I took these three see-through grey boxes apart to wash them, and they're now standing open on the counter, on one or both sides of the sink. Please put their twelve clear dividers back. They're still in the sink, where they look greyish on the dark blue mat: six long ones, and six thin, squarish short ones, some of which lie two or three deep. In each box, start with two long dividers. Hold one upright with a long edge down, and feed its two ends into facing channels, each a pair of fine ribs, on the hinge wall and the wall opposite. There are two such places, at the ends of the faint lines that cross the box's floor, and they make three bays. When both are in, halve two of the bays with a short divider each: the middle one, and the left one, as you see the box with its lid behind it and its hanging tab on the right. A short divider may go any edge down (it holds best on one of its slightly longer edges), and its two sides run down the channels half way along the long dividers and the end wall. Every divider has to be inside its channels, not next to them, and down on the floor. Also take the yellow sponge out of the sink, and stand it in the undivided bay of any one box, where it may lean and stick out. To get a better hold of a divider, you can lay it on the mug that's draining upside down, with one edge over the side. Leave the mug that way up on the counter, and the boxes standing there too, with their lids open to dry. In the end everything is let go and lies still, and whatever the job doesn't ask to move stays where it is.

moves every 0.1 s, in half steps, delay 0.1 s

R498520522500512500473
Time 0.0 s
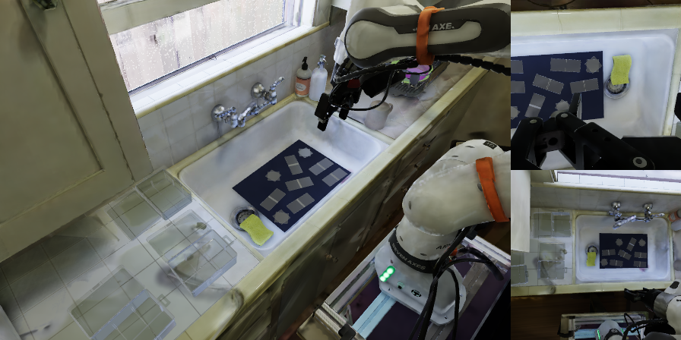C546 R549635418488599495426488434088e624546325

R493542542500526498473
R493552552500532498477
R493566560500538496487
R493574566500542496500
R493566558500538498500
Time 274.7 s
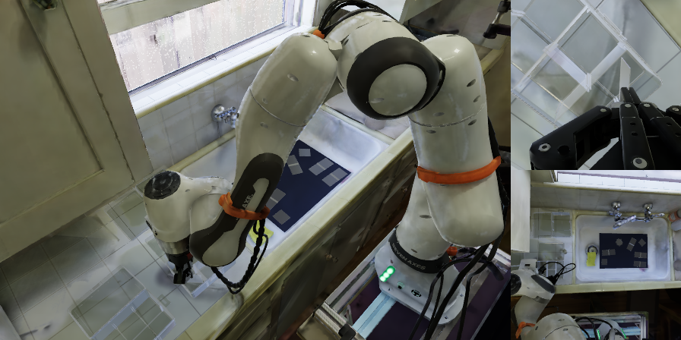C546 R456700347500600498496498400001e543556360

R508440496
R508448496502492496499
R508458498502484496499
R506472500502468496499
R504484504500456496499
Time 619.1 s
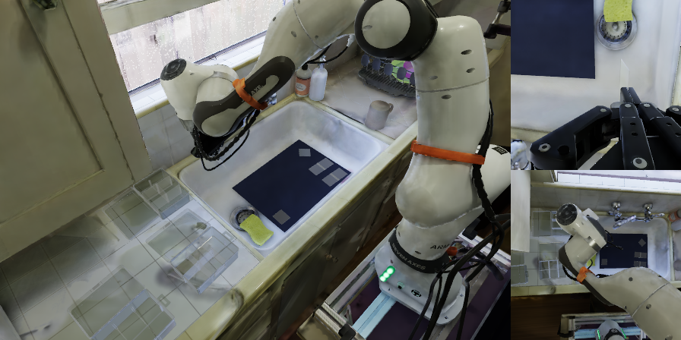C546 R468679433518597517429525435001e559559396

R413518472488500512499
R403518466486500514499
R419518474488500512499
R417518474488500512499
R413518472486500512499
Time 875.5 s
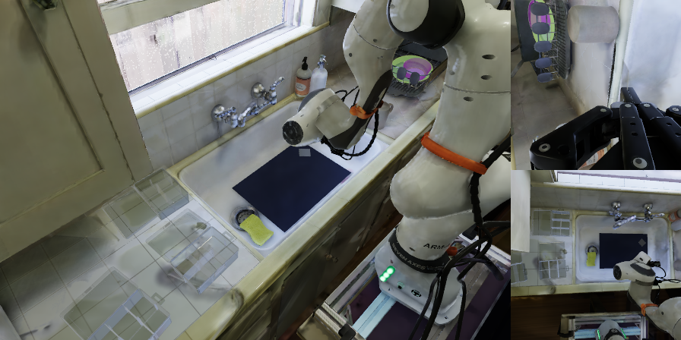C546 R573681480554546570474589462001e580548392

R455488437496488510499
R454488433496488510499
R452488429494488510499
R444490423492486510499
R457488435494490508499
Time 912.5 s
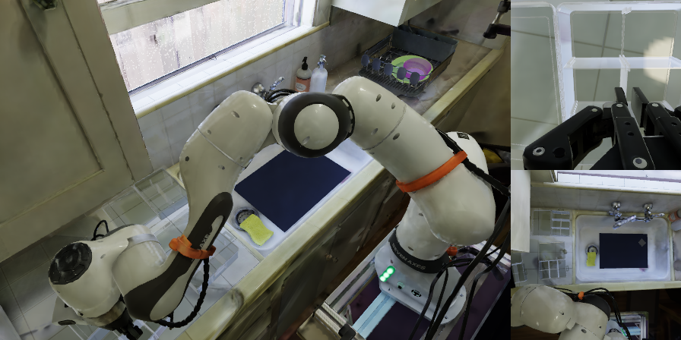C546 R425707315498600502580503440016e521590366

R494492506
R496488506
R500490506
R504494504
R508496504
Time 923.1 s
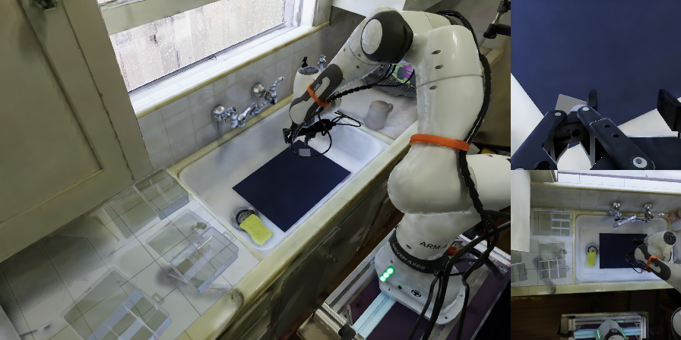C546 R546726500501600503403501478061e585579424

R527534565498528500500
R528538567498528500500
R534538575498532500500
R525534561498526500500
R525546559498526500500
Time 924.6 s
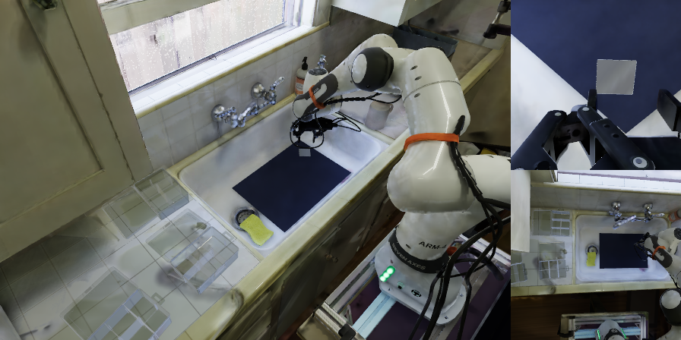C546 R558741523500600503400500503061e587603433

R502532502498508498500
R502530502498508498500
R502526500498508498500
R500520498498508498500
R500516496498506498500
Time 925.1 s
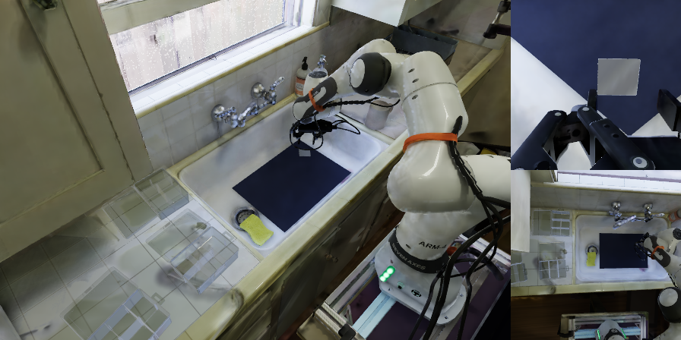C546 R558744524500600503400500504061e587607434

R500512496498506498500
R500512494496506498500
R500512494496506498500
R498512496
R496508498
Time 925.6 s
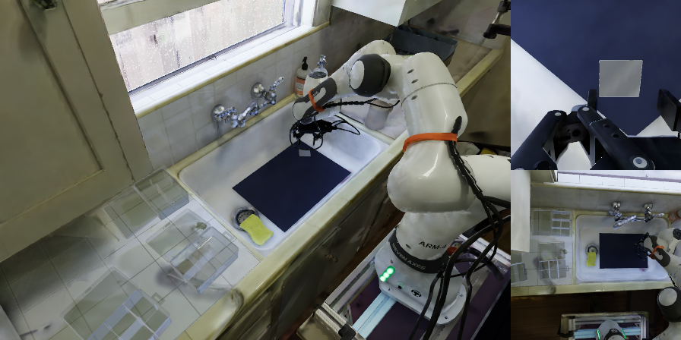C546 R558745524500600502400500506061e587608434

R496506498
R498502500
hold
R504496500
R504496500
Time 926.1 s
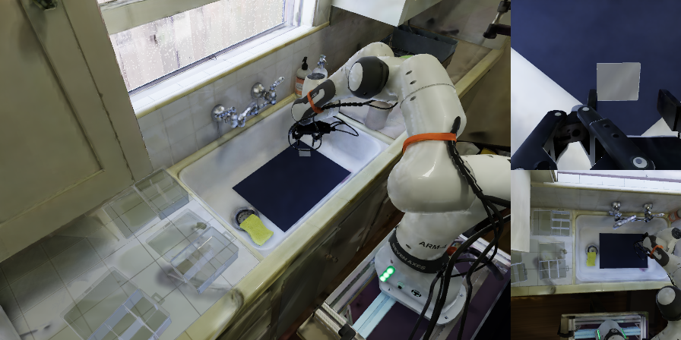C546 R558746524501600502400500507061e587609434

R504498500
hold
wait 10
R498514498
R498530498
R498532498
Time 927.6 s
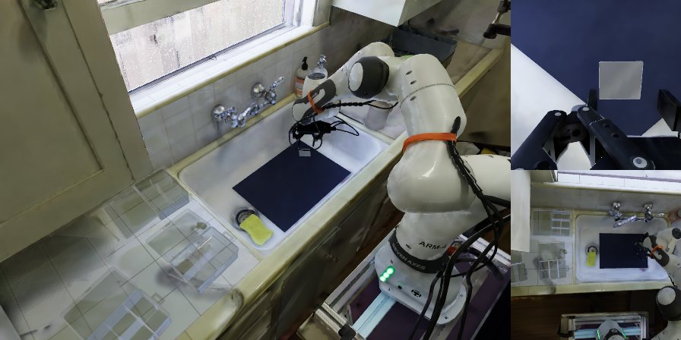C546 R558746524501600502400501507061e587609434

R498540500
R498542506
R498540510
R496538512
R496534512
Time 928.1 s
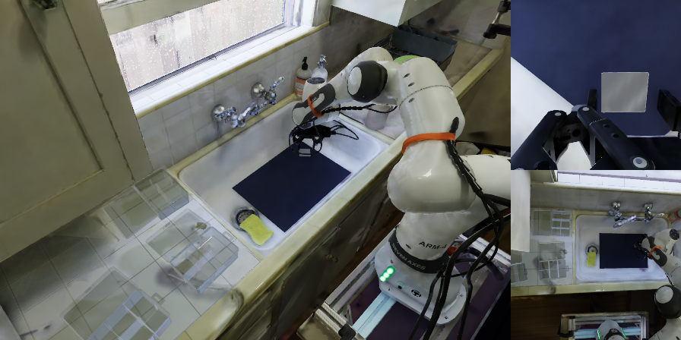C546 R559752522501600500400501507061e587613434

R496532514
R494530514
R494528514
R494526512
R492526512
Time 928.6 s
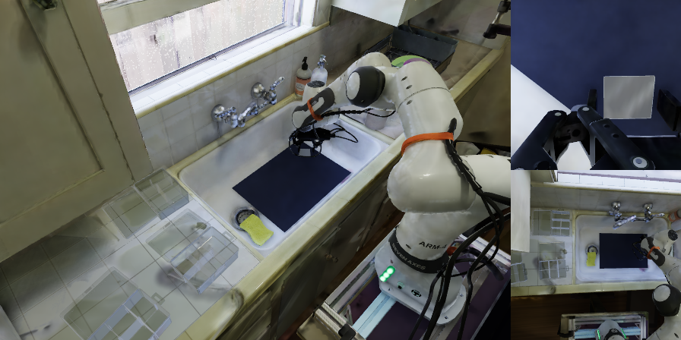C546 R559755522501600500400501508061e587616434

R492520510
R492516510
R492514510
R492512512
R492510512
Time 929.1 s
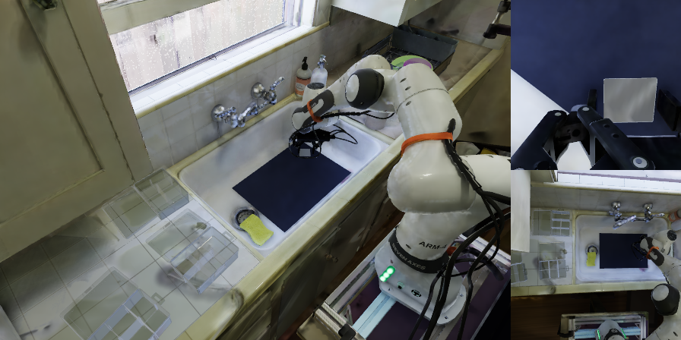C546 R559756522501600500400501508061e587618434

R494510510
R496508506
R500506504
R500502504
hold
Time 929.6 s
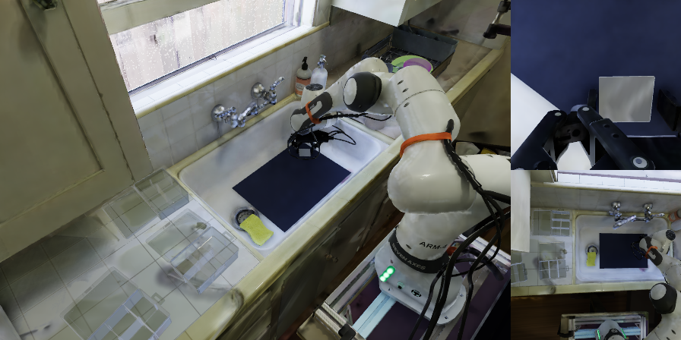C546 R558758523501600501400501507061e586620434

hold
hold
hold
hold
hold
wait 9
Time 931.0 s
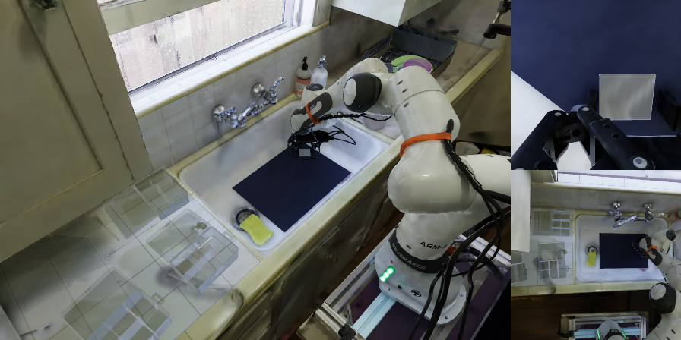C546 R558758524501600502400501507061e586620434

hold
R500504498
R502510498
R500510498
R500510498
R500508498500500500460
R500508498500500500460
R500508498500500500460
R496510496500500500460
R496510496500500500460
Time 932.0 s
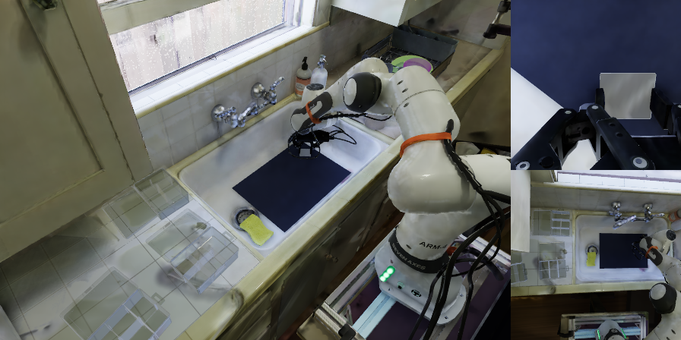C546 R558758524501600502400501507049e586620434

R496512496500500500460
R496512496
R496512496
R496512496
R496512496
R496512496
R496512496
R496512496
R496512496
R496512496
R496512496
R496512496
R496512496
R502476496
R508440494500502500490
R524402493500506500490
R540370487498512500490
R560348479498518500490
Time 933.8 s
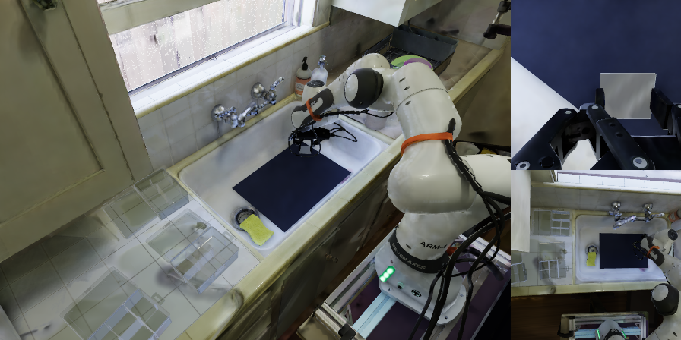C546 R559752525501600503400501507048e587615434

R575342470496522500490
R581342460494524500490
R579344452492526500490
R575346448492526500490
R571346448492526500490
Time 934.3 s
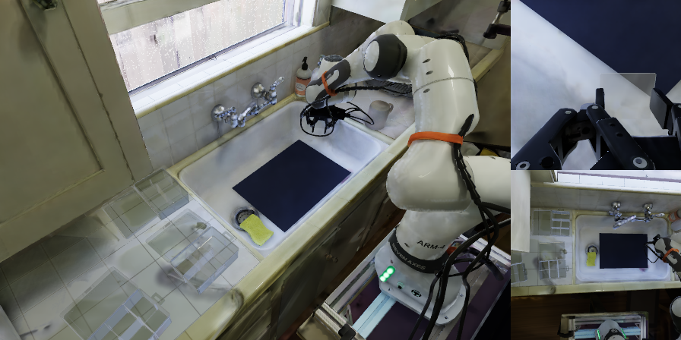C546 R572726526500600504402500518048e594592430

R571348448492526500490
R571350450492526500490
R579362452494526500490
R585372452494526500490
R587396454494524500490
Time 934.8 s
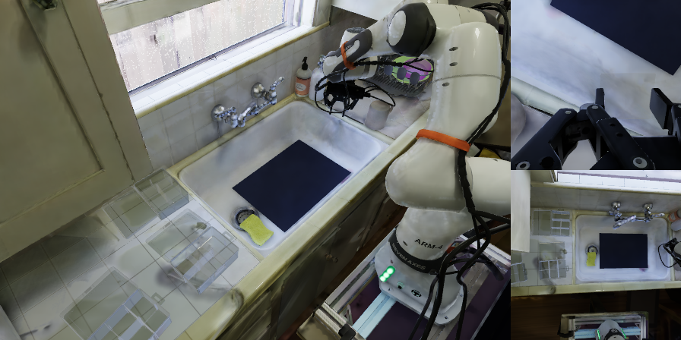C546 R587701523500600502405499531048e600573422

R585418456494522500490
R579434460494520500490
R579448462496518500490
R581456464496516500490
R585460466496516500490
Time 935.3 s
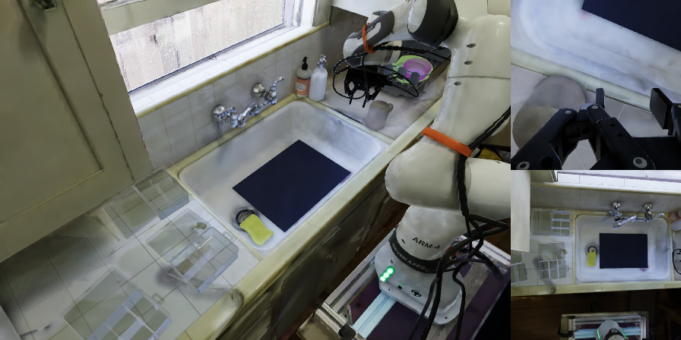C546 R605687519500600502410499544048e605563414

R565468471496510500490
R559472475496508500490
R553476477496508500490
R548478479496506500490
R546480481496506500490
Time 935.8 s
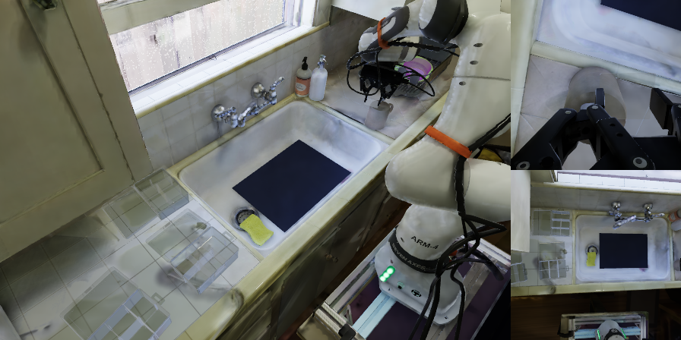C546 R617684516500600501413499550048e609561411

R536480483496504500490
R526490489
R516496492
R510502496
R508506500
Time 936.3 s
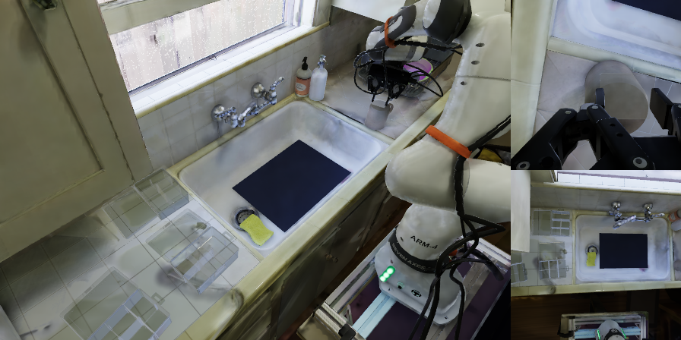C546 R622684515500600501415500552048e610561411

R510512502
R512514506
R512512508
R510508510
R508502512
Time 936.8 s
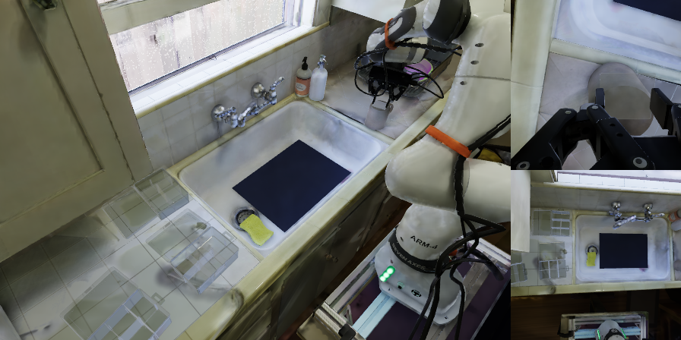C546 R623686515500600500415500552048e610561411

R506500512
R506498512
R506500510
R504502506
hold
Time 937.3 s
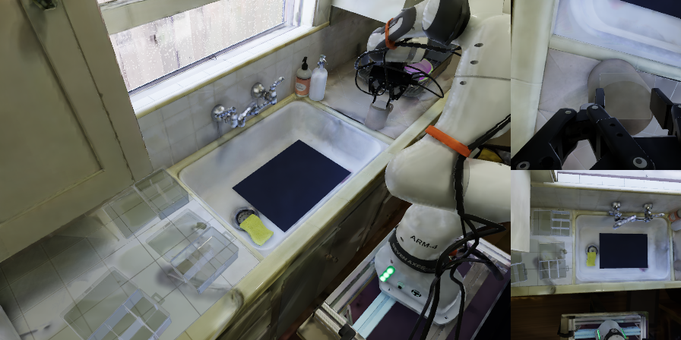C546 R624686516500600500415500552048e611562412

hold
hold
hold
R500498498
R502498498
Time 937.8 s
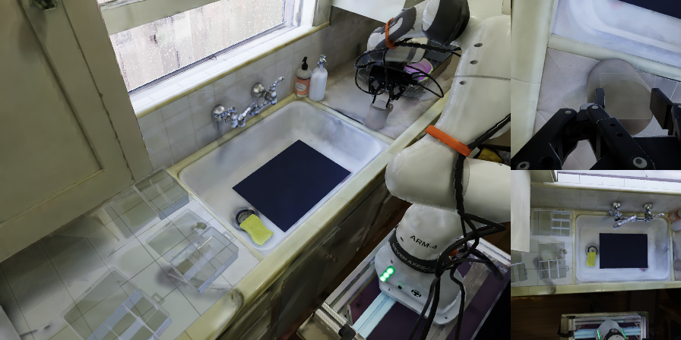C546 R624686516500600500414500552048e611563412

R502498496
R502498498
hold
hold
hold
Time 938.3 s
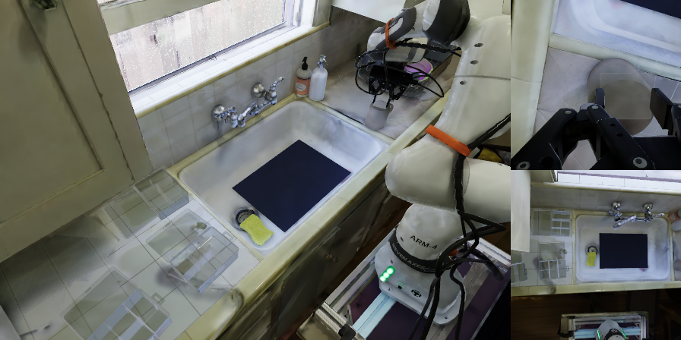C546 R624686516500600500414500551048e611563413

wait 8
R500504500
R500510502
R502514506
R502514506
R502520506
R502526506
R502526506
R502522508
R502518510
R502514512
R502512512
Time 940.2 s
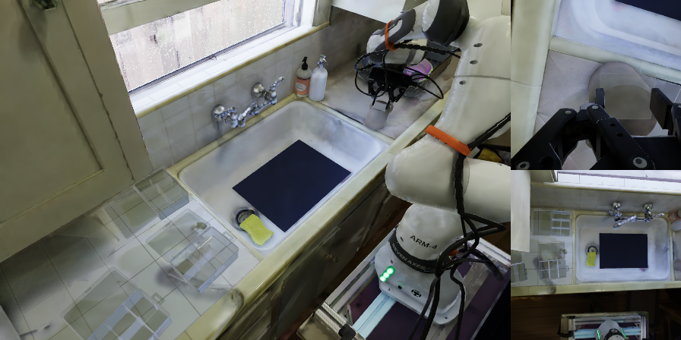C546 R624688516500600498414501551048e612564413

R502512512
R502512512
R502510512
R502506510
R502502506
hold
